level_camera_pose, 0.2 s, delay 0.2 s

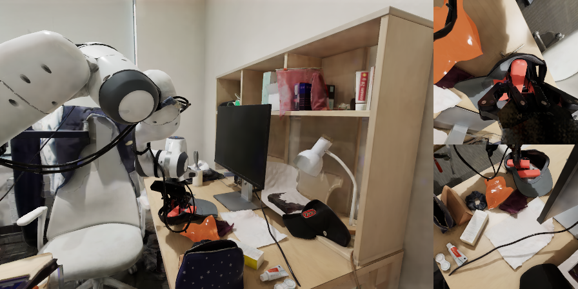R -173 431 889, -4 98 20, -95 -10 29, 37. Camera 469, 0 14 99, 100 -2 0
R457608472496598520405490529037

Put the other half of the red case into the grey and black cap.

R460608476498597523405491529000
